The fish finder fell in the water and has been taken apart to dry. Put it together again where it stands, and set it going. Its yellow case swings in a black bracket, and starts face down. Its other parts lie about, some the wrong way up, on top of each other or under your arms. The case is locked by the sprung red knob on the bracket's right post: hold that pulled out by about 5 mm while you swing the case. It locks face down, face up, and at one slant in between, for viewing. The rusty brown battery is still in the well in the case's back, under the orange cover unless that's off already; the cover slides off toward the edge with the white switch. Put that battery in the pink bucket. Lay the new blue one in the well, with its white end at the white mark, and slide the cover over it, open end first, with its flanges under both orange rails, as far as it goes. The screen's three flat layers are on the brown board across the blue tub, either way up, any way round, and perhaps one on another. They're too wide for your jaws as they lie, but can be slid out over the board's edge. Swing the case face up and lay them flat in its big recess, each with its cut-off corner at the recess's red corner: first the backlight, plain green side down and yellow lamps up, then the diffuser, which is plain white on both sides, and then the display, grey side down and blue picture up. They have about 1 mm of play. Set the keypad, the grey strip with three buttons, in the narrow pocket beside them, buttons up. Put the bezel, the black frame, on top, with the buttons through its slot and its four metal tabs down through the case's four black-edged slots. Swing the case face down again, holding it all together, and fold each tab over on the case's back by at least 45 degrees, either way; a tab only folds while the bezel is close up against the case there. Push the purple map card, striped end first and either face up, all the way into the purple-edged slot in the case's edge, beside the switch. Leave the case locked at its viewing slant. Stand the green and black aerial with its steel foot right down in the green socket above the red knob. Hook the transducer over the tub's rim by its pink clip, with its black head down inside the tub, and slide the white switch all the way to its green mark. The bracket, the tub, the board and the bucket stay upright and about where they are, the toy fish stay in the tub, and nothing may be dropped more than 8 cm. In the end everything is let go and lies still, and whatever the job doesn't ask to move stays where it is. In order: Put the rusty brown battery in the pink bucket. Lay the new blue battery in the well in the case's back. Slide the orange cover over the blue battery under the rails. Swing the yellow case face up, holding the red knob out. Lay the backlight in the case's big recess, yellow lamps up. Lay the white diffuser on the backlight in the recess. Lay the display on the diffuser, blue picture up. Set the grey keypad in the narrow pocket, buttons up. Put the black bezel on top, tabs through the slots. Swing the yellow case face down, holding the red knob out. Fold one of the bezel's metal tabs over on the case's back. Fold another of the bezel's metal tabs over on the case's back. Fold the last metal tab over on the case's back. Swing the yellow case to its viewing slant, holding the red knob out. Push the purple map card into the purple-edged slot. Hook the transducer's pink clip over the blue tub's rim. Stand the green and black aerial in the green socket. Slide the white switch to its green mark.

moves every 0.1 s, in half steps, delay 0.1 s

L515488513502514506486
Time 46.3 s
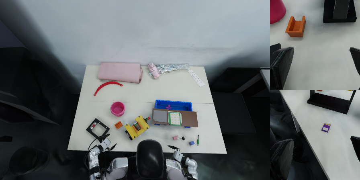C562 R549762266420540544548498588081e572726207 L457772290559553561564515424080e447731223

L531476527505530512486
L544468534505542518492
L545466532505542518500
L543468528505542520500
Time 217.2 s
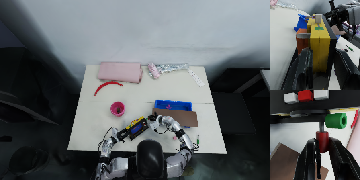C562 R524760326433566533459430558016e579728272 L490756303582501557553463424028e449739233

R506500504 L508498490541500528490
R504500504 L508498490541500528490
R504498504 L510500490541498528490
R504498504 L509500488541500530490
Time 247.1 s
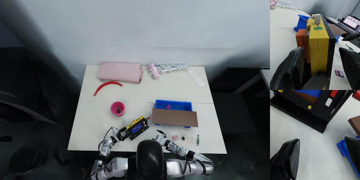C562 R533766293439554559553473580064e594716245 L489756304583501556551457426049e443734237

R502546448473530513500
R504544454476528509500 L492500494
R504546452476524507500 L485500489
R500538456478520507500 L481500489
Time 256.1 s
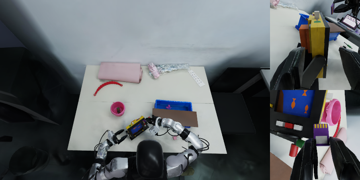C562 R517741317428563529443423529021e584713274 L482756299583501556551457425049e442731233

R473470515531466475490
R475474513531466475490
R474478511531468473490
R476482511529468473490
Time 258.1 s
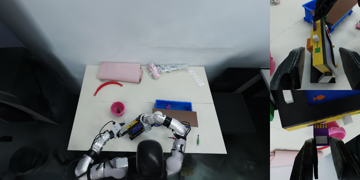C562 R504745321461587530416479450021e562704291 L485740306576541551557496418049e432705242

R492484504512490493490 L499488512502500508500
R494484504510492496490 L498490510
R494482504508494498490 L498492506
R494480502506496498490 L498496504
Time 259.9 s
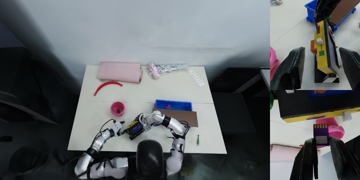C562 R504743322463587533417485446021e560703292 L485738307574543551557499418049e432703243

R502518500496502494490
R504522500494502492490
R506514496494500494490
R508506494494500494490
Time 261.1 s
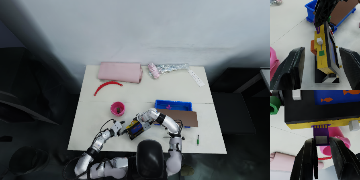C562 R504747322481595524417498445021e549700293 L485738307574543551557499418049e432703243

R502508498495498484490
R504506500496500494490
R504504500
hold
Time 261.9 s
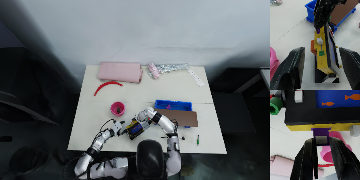C562 R504748322485596522417500444021e546699293 L485738308574543551557499418050e432703243

hold
R502508496500500496490
R502518494498500494490
R502516494
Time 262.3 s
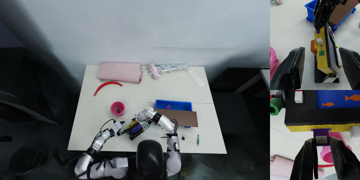C562 R504749321487597522417502444021e545699293 L485738308574543551557499418050e432703243

R502518494
R504518494
R504518494
R504518494
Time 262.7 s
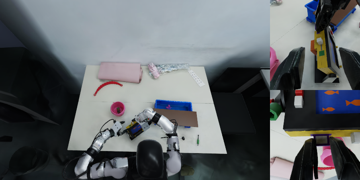C562 R505750321487597522417502444021e546700293 L485738308574543551557499418050e432703243

R502516492
R502516492
R500508496
R498500500
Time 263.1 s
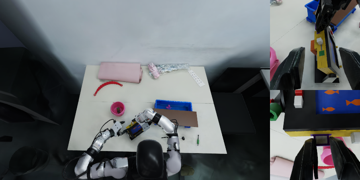C562 R505750321487597522417502444021e546700293 L485738308574543551557499418050e432703243

hold
hold
hold
hold
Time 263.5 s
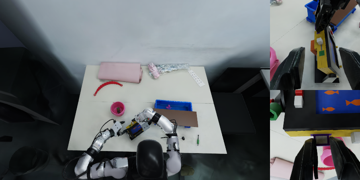C562 R505750321488597521417502444021e545700293 L485738308574543551557499418050e432703243

hold
R502488496500500500540
R504474494500500500540
R521466483498512504538
R539466476496524506518
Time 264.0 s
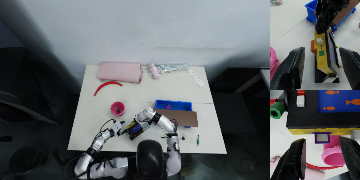C562 R508746320489597523415503448063e550699292 L485738308574543551557499418050e432703243

R549480466494536510505
R550494464492540510500
R555500466494544510500
R555500468494542510500
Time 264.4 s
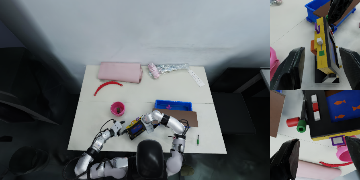C562 R518746316491597523405499468065e562698290 L485738308574543551557499418050e432703243

R555500470496544510500
R555502470496544508500e563488465
R555508468496544508500e558486461
R563516469496546506500
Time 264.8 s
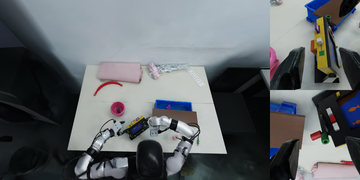C562 R529746312494597525400495495065e573699285 L485738308574543551557499418050e432703243

R563528467496544506500
R565532469498544504500
R541520480500528502500
R541524484502526500500
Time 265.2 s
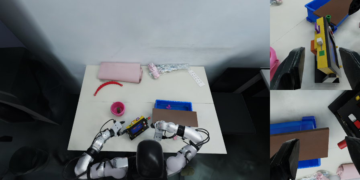C562 R540751306498597523403493521065e582699278 L485738308574543551557499418050e432703243

R547532484500530498500
R549532486500528498500
R547532484502528498500
R555538482502532498500
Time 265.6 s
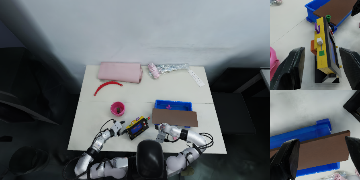C562 R549757303504598522408495539065e586700272 L485738308574543551557499418050e432703243

R549534484502530498500
R545534484502532496500
R549538482504536494500
R553542478504544492500
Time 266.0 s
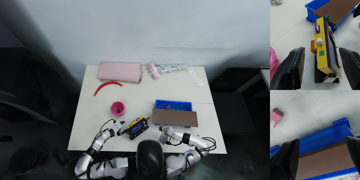C562 R556763300510597520417497555065e588702269 L485738308574543551557499418050e432703243

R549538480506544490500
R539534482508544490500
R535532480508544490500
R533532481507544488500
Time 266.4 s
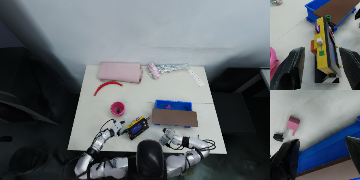C562 R563770296522596519437499577065e589707268 L485738308574543551557499418050e432703243

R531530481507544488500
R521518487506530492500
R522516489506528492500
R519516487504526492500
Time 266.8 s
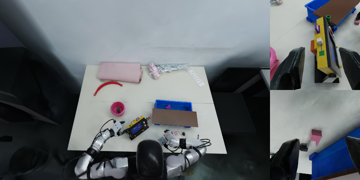C562 R567773294530594517451500587065e587712270 L485738308574543551557499418050e432703243

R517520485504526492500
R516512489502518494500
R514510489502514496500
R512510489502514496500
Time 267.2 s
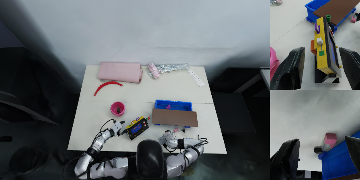C562 R569776293536592515463500593065e586715271 L485738308574543551557499418050e432703243

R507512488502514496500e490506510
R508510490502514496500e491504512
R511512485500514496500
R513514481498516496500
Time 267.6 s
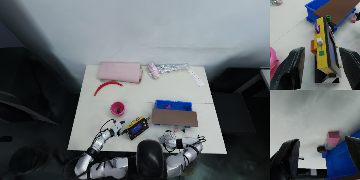C562 R570777293539591514470498595065e585716272 L485738308574543551557499418050e432703243

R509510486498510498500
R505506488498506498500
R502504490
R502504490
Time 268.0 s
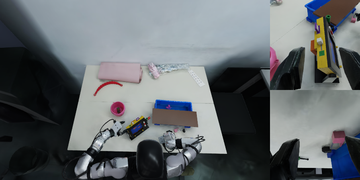C562 R571778292541590512474498597065e584717273 L485738308574543551557499418050e432703243

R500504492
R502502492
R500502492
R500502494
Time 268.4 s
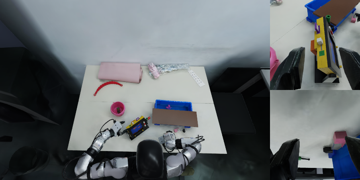C562 R571779291541591512475499597065e584717273 L485738308574543551557499418050e432703243

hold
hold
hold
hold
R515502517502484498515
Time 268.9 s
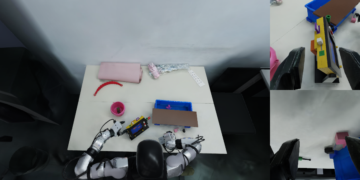C562 R571779291541591511475500597065e585716272 L485738308574543551557499418050e432703243

R529504533502470496515
R540504544502460494509
R534506545502460494500
R519506531500470496500
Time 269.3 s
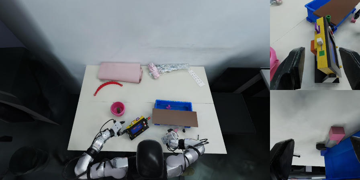C562 R578779297541589522454499589080e587713269 L485738308574543551557499418050e432703243

R517514523500482498500
R517522515500492500500
R521522515500496498500
R517520511500496498500
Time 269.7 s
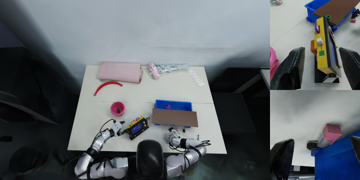C562 R580782300540588524449500586080e588713268 L485738308574543551557499418050e432703243

R508512510
R506512506
R506512504
R506514504
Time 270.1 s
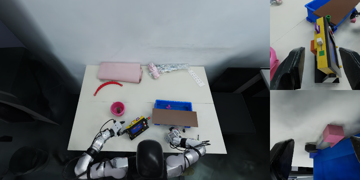C562 R582784301540588525447500585080e588714268 L485738308574543551557499418050e432703243

R508514504
R508514506
R506510506
R502506504
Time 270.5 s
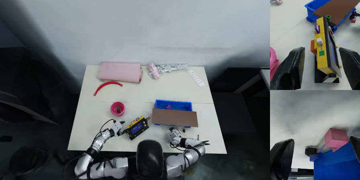C562 R583786302540588525447500585080e587714269 L485738308574543551557499418050e432703243

hold
hold
hold
hold
R500500502502502502460
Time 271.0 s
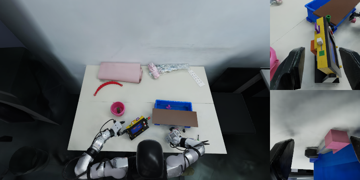C562 R583787302540588525447500585080e587715269 L485738308574543551557499418050e432703243

R500502502500502502460
R500500502500500500460
R502500500500500500460
R500500500500500500465
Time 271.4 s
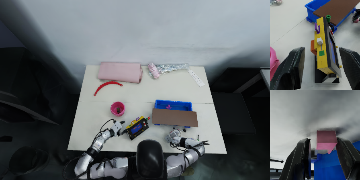C562 R583787302540588525448499585024e587715269 L485738308574543551557499418050e432703243

R500500500500500500477
R500500500500500500477
R500468492502502502477
R499438484502506502490
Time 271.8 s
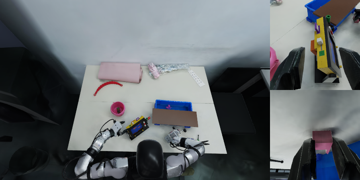C562 R583786302539588525448499585024e588713268 L485738308574543551557499418050e432703243

R496422490506520510490
R484428501511530516490
R484434507513538519490
R488436507515542519490
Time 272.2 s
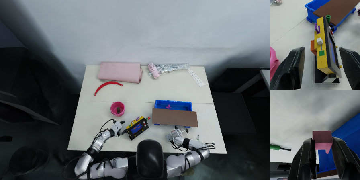C562 R582773301538590524461492592024e590707265 L485738308574543551557499418050e432703243

R490436510515542521490
R493434512515542521490
R497436516517540521490
R499436518517540521490
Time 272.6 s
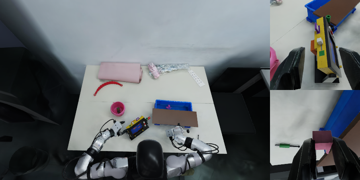C562 R581762303533592522486481597024e591702263 L485738308574543551557499418050e432703243

R505438524519540523490
R509438528519538525490
R517440533523536527490
R522438539525534527490
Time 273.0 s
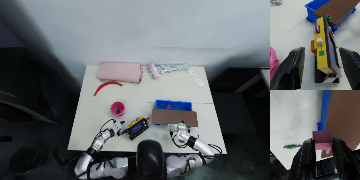C562 R582753306525594524512472595024e592699260 L485738308574543551557499418050e432703243

R526440545527532529490
R530444549527530529490
R536444554529528529490
R538446554529528531490
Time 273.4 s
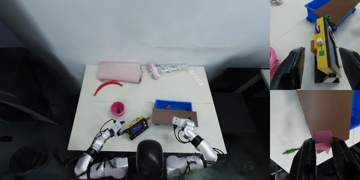C562 R587743315514592535537462585024e592696257 L485738308574543551557499418050e432703243

R540450552531528531490
R540452550531530531490
R536460548529530529490e502512504
R534464549529530529490e500518508
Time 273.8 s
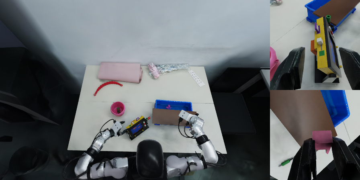C562 R593738322507588546555458572024e592696257 L485738308574543551557499418050e432703243

R528470549531530529490
R530468549535530528490
R528480543531530529490
R528486541529530529490
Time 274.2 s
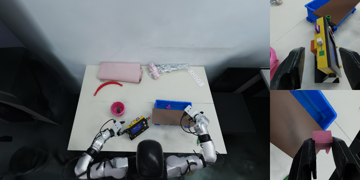C562 R598736329502581558573459555024e592700258 L485738308574543551557499418050e432703243

R524492539529532529490
R526494537529534527490
R522500535529532527490
R520498535529532529490
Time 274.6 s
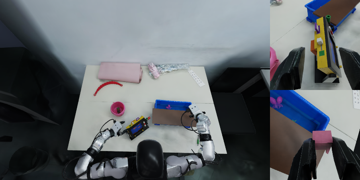C562 R601738335502573568587465534024e592704260 L485738308574543551557499418050e432703243

R519502533529532529490
R520502535531532529490
R521504533529532527490
R522502535531532527490
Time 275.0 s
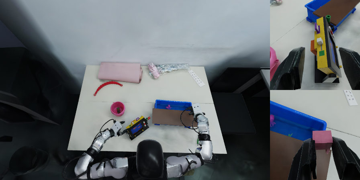C562 R604742340505563577596477513024e592709261 L485738308574543551557499418050e432703243

R517494523521522519490
R515494521521520517490
R517494519519520515490
R513496521521520517490
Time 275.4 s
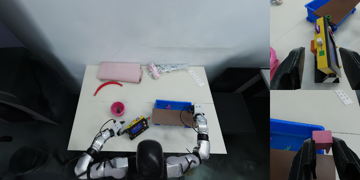C562 R606745343509556582599487498024e591714262 L485738308574543551557499418050e432703243

R513490513515514511490
R511490512512512509490
R509492512512512509490
R509496514512512509490
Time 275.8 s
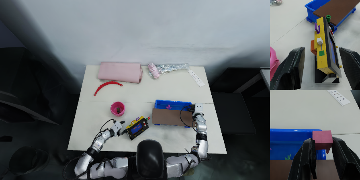C562 R607746345512552585599494490024e590717263 L485738308574543551557499418050e432703243

R509494514512512509490
R511494512512512509490
R509492514512510509490
R506488510510506506490
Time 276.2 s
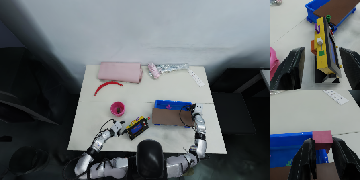C562 R609747347515549586599499483024e589719264 L485738308574543551557499418050e432703243

R506488506506504504490
R502484506506502502490
R502486504
R500484504
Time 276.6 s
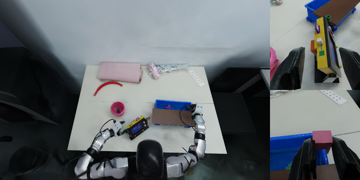C562 R609747347516548586598500482024e588719264 L485738308574543551557499418050e432703243

R500486504
R500488504
R502492502
R502494502
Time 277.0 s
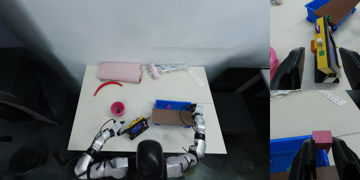C562 R609746348516547587598501482024e588719264 L485738308574543551557499418050e432703243

R502496500
hold
hold
hold
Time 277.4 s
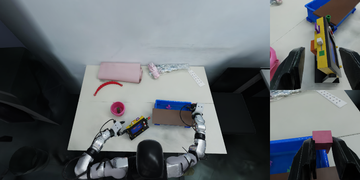C562 R609745348516546587598501482024e588720264 L485738308574543551557499418050e432703243

hold
R506516498
R512532495
R514546495496500500490
R510558496492498498490
R510556496492500498490
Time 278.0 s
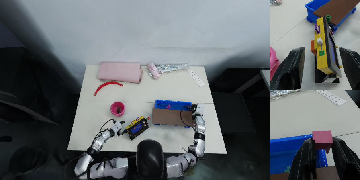C562 R611751347515547587598503481024e587721265 L485738308574543551557499418050e432703243

R506550498492498498490
R506534498494498498490
R504530498492498496490
R500530498492498498490
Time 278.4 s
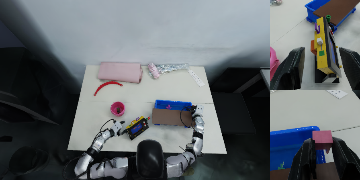C562 R613756347516549586598503480024e585722268 L485738308574543551557499418050e432703243

R496526498492498498490
R498524498494498498490
R496522498494498498490
R496524500494498498490
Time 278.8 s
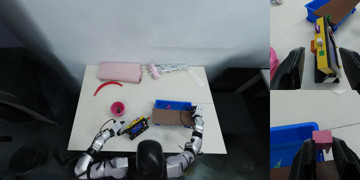C562 R613759347516550585598503480024e584723270 L485738308574543551557499418050e432703243

R494524500494498498490
R496524498
R494524498
R494520500
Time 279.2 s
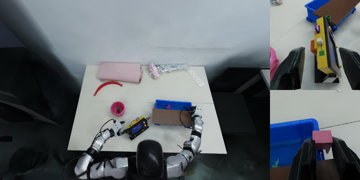C562 R613762347516551584598503480024e583723271 L485738308574543551557499418050e432703243

R494516500
R494512498496496496490
R494510498496496496490
R494508498496496496490
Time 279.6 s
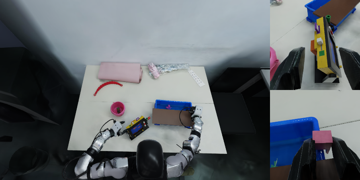C562 R613762347516551585598503480024e582723272 L485738308574543551557499418050e432703243

R496508498
R496508500
R498506498
hold
